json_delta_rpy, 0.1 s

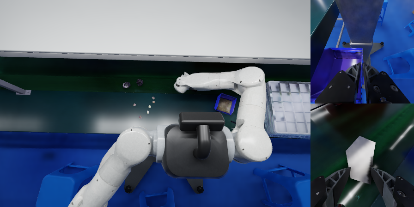R 413 -107 16, 36 -35 -87, -70 -72 0, 50. L -31 162 -54, 0 -59 -81, -100 -1 0, 3. Camera -9 135 1030, 26 0 -96, 3 -100 1

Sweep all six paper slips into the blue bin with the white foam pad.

{"right": {"grip": 0.50}, "left": {"grip": 0.00}}
